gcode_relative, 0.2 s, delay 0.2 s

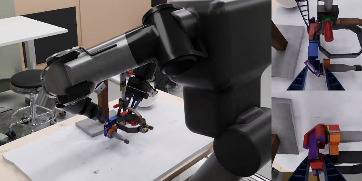R 419 -46 93, 0 53 -85, -100 -1 -1, 22. L 412 86 119, 2 -78 -63, -100 -2 -1, 29. Camera -554 884 768, 65 -65 -40, -71 -70 0

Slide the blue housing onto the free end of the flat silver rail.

T1 G91 G1 X0.6 Y-1.0 Z-0.2 A-0.2 B-0.1 C0.0 S0.0
T2 G91 G1 X-4.8 Y10.7 Z3.1 A1.1 B0.1 C0.4 S28.0
